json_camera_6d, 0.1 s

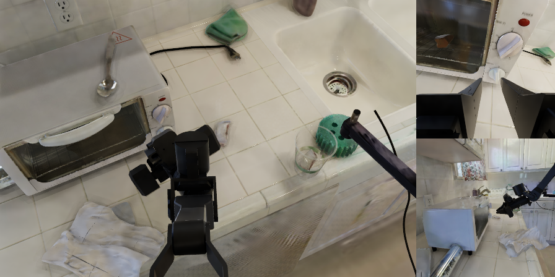R -93 14 848, -40 -44 80, 84 -53 13, 29. Camera 808, -2 -56 -82
{"arm": {"position": [-0.093, 0.014, 0.848], "rotation": [-0.365, -0.730, -0.578, 0.840, -0.526, 0.133], "gripper": 0.029}}

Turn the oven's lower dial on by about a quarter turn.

{"arm": {"position": [-0.079, 0.016, 0.875], "rotation": [-0.446, -0.714, -0.540, 0.814, -0.575, 0.087], "gripper": 0.032}}
